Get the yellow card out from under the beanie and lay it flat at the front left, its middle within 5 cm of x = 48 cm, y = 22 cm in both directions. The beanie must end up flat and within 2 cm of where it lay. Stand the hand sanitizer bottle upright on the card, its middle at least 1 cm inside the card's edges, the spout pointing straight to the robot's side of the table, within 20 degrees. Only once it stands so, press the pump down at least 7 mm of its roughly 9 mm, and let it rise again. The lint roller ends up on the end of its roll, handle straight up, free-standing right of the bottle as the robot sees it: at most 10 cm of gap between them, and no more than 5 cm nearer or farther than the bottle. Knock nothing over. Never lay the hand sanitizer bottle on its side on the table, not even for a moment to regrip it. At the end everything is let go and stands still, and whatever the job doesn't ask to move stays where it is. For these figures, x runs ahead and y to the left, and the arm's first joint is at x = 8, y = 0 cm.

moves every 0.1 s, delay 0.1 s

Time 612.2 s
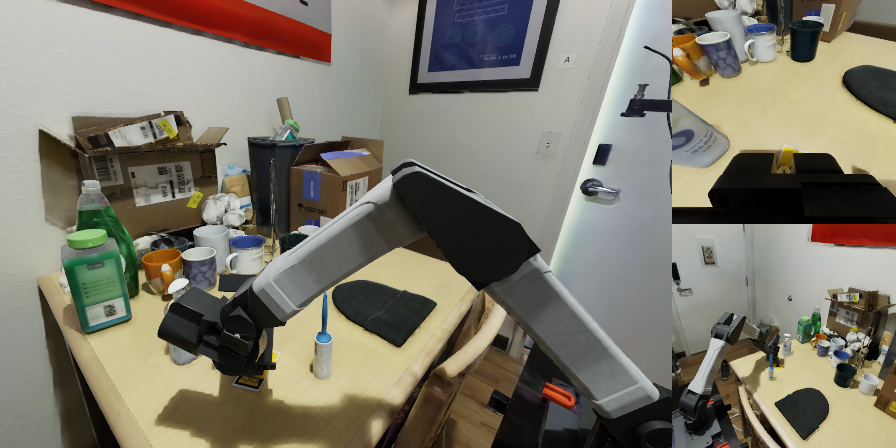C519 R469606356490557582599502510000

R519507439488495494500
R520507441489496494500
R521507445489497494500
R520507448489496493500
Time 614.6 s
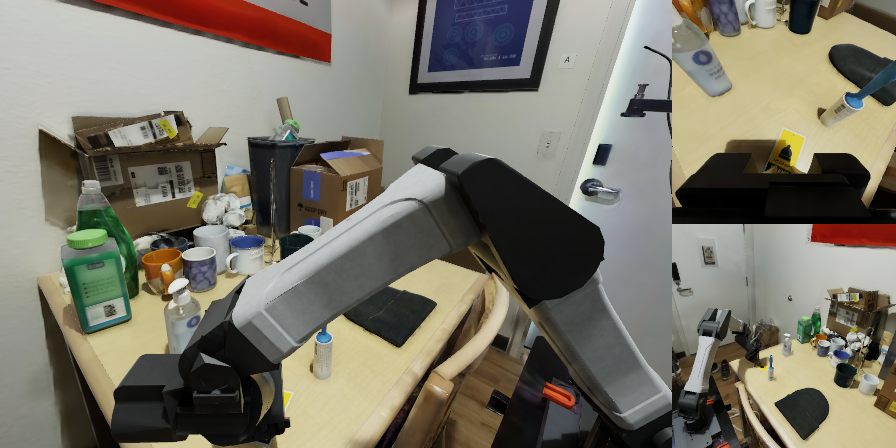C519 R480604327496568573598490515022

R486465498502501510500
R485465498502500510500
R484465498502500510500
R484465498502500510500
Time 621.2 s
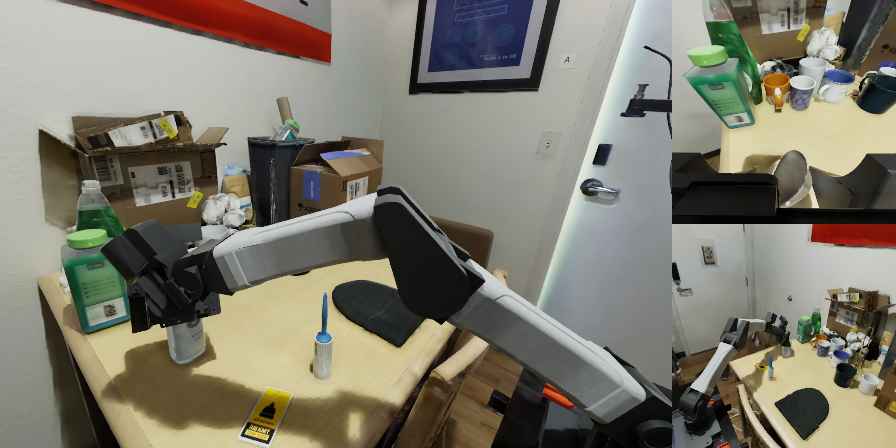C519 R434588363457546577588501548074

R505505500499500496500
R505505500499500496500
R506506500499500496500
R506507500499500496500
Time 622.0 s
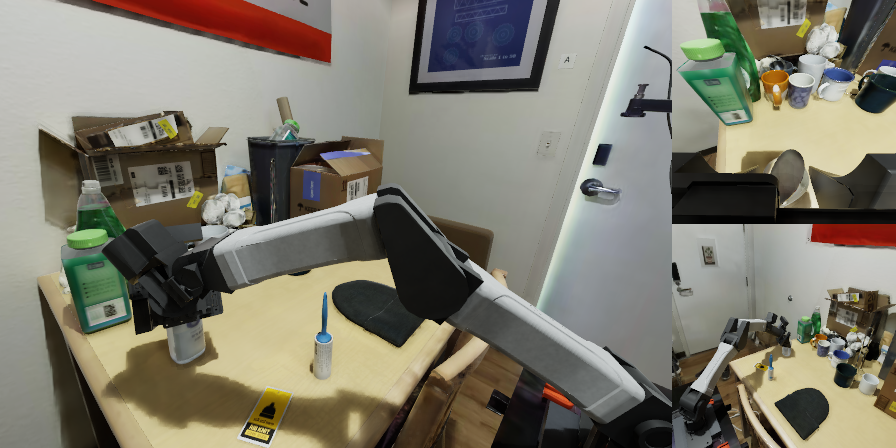C519 R435589363458549577588499548074

hold
hold
R500500500500500501460
R500500500500500501460
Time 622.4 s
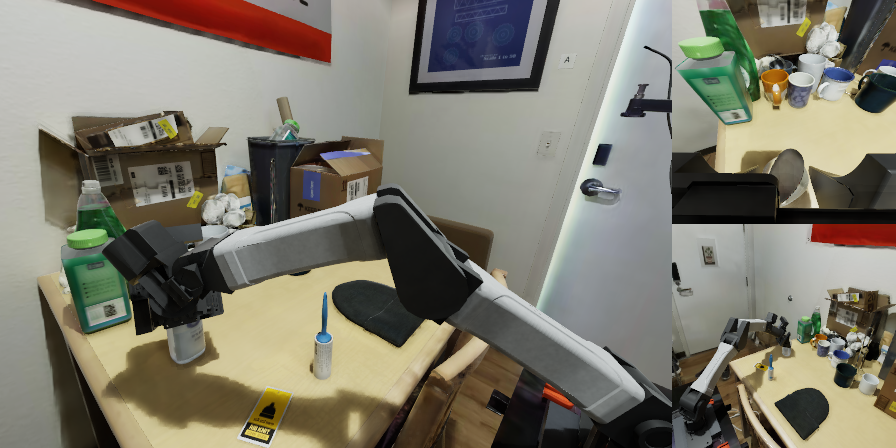C519 R435589363458549577588498548067

R500500500500500500460
R500500500500500500460
R500500500501500500460
R500500500501500500460
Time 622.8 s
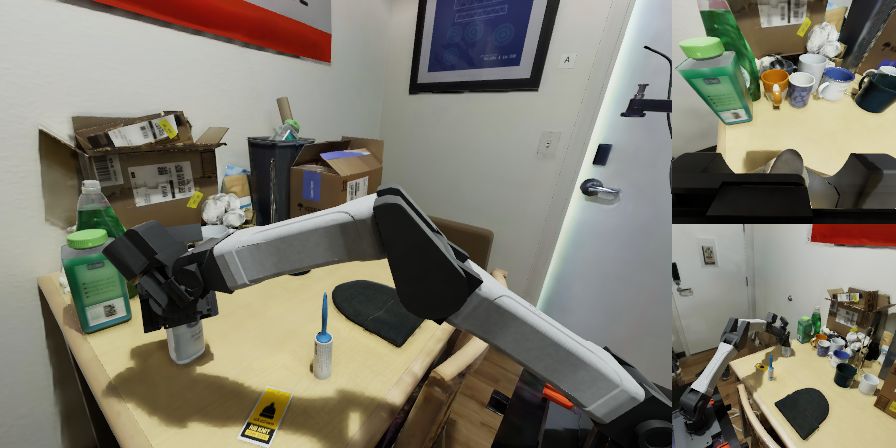C519 R435589363458549577587499549053

R502492497
R504483494
R505478492
R506473490
R507474493
R507474493
R506474493
R505474493
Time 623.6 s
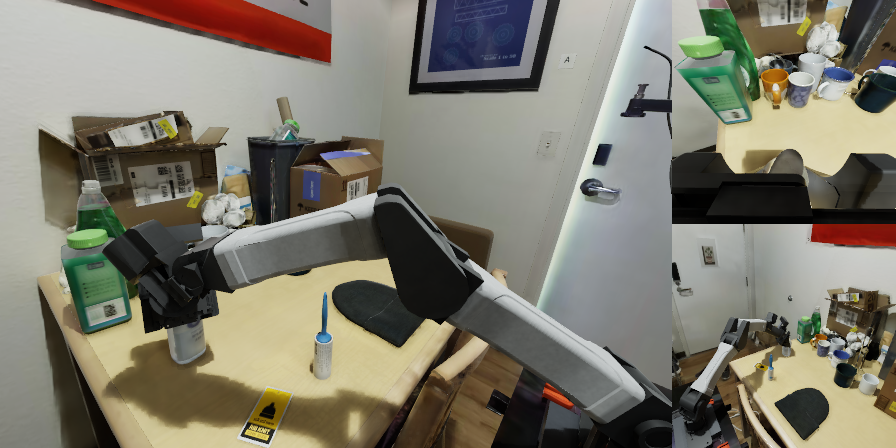C519 R435589363459549577587498549053

R505474493
R503475494
R499475497501501504490
R495476501501501506490
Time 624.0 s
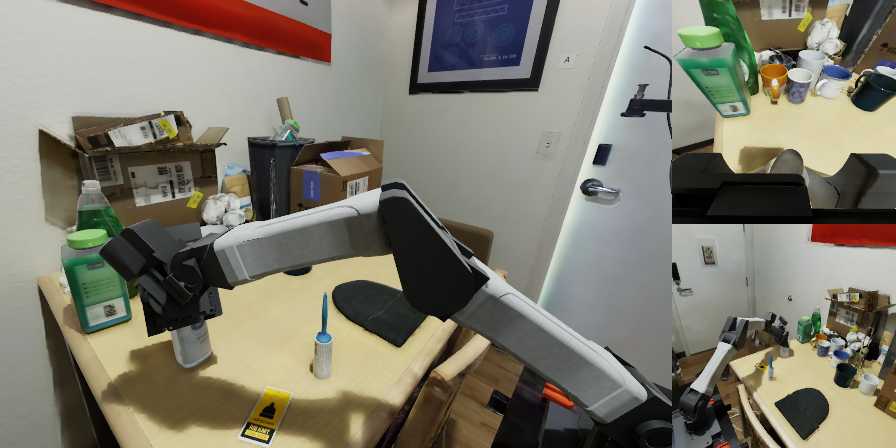C519 R438589361461552576587494549053

R494478504502502507490
R494482505502502507490
R494488505501502506490
R494492504501501505490
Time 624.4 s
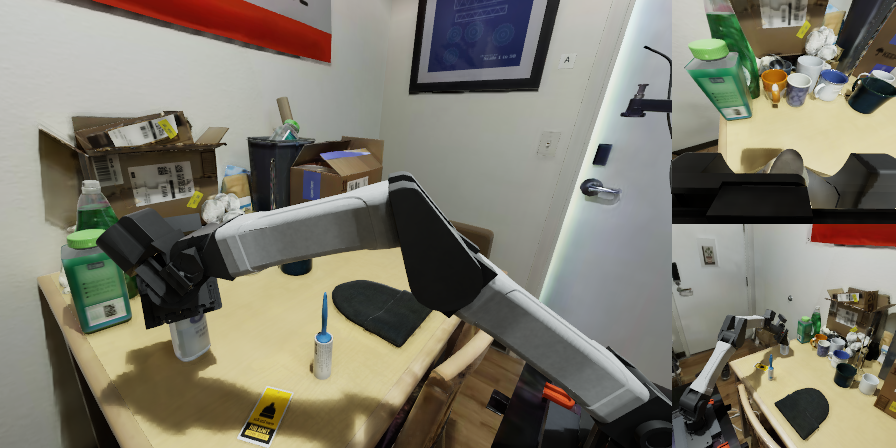C519 R438584361460551576587495549053

R494496503500501504490
R494497502500500504490
R495497502
R496498501
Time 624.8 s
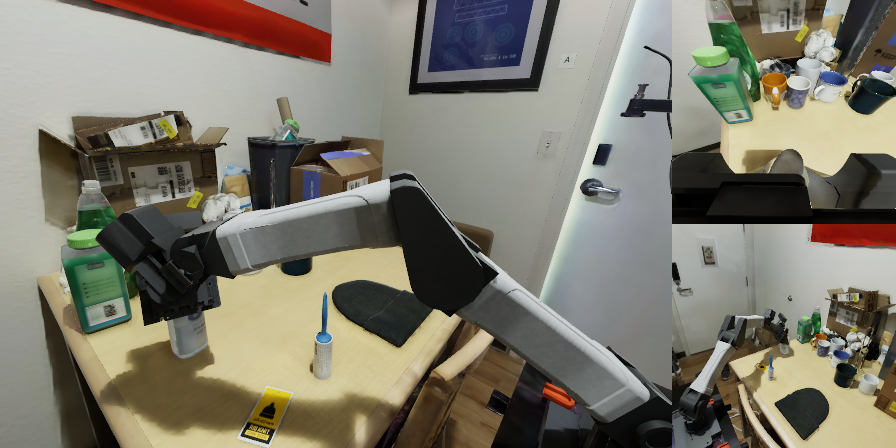C519 R437583361459549577587497548053

R498500500
hold
hold
R501502499
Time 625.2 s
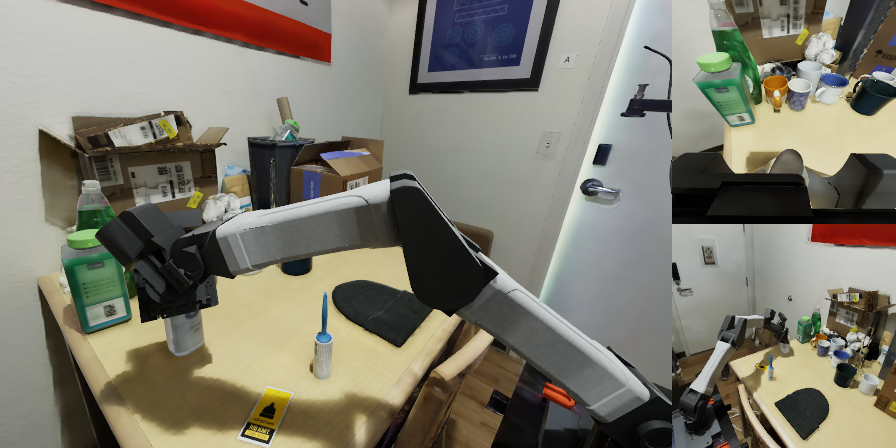C519 R436582361458548577587499548053

R501502500
R501502499
R501502499
R501502500
R501502500
R501502500
R508502494500495499490
R516502488500491499490
R526499480500485499490
R525492475501480501490
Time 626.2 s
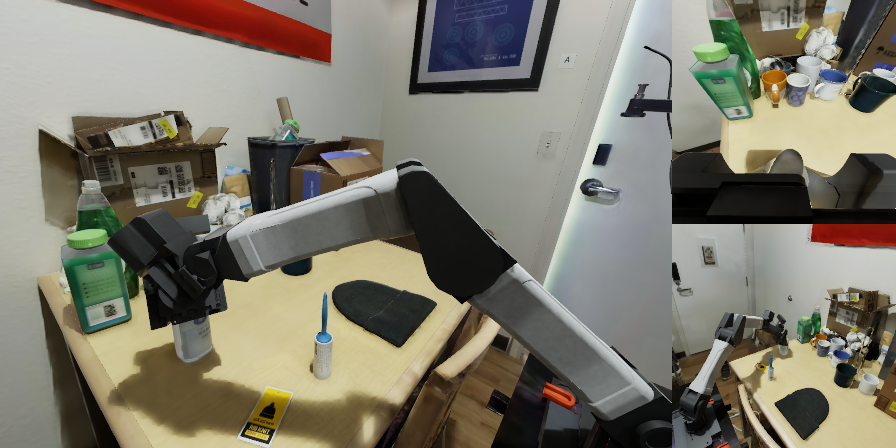C519 R442585359457551575586497552053

R512487480501482504490
R508484479502480506490
R509487475501478507490
R512494477501481504490
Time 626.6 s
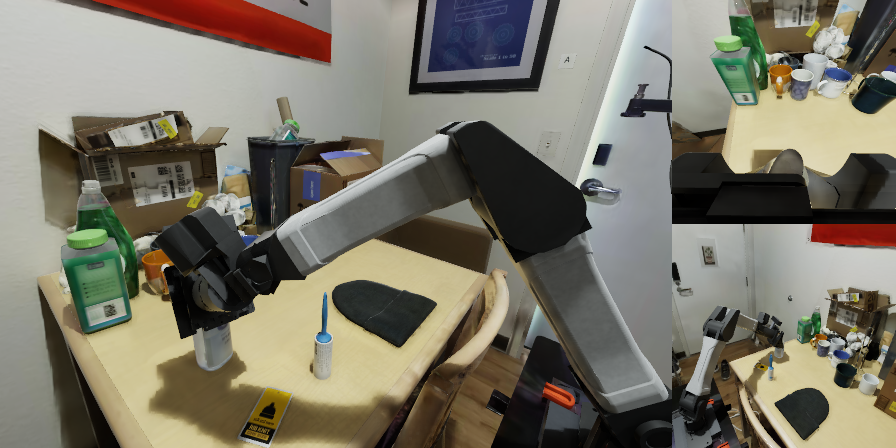C519 R452583353446551567577498564053

R515497474501479502490
R515497472501477503490
R514499474501480502490
R516499473502479502490
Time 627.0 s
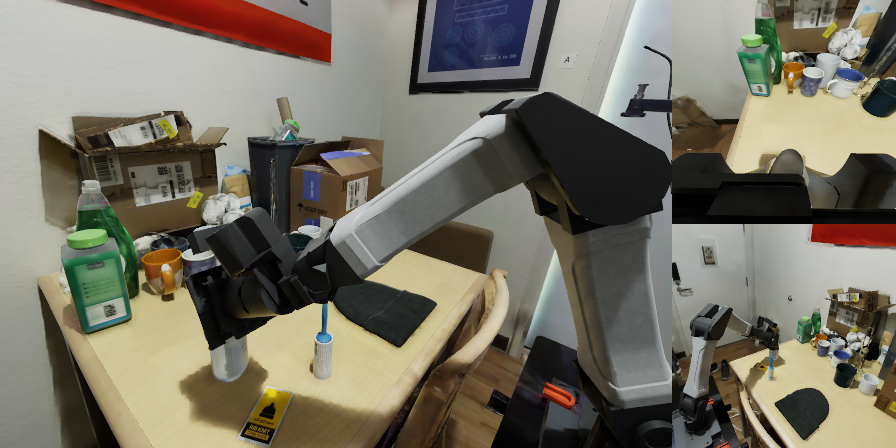C519 R461582347435551556564499576053

R516498471502477503490
R515500474501479502490
R517500472501478501490
R515500472501478502490
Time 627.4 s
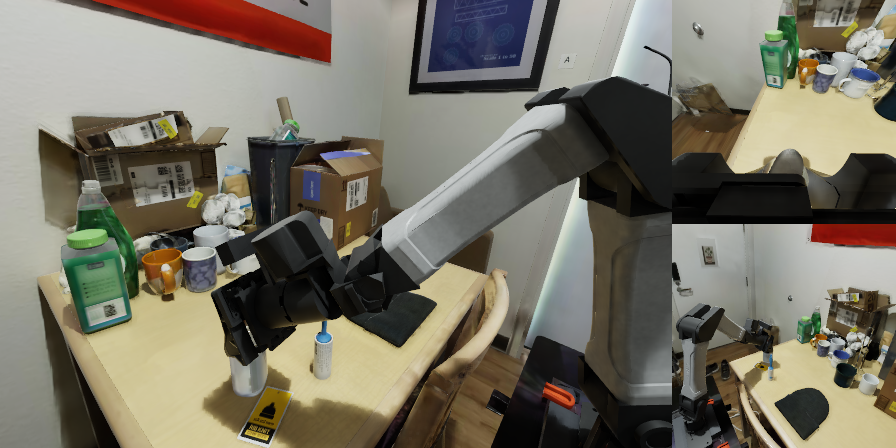C519 R469582340426551544550500586053

R513502477501482502490
R512504479501483501490
R509506481501484501490
R507506484501487501490
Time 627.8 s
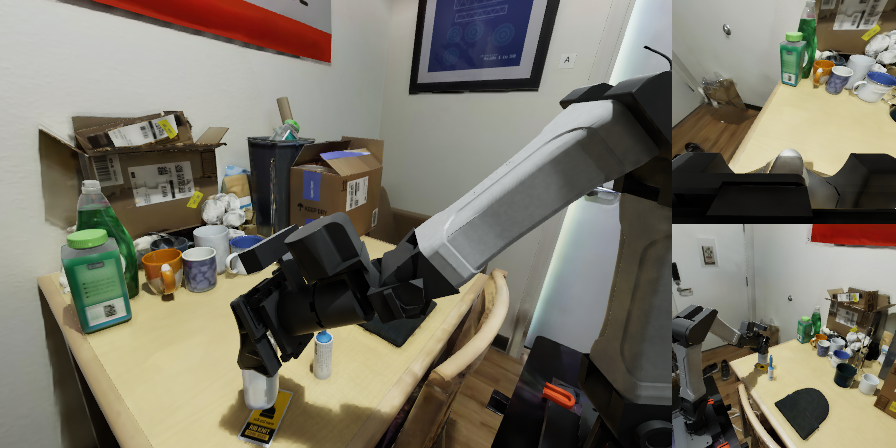C519 R475581334419550532537500593053

R504509487501489500490
R502512490501491501490
R501515492501493501490
R501517494501494500490
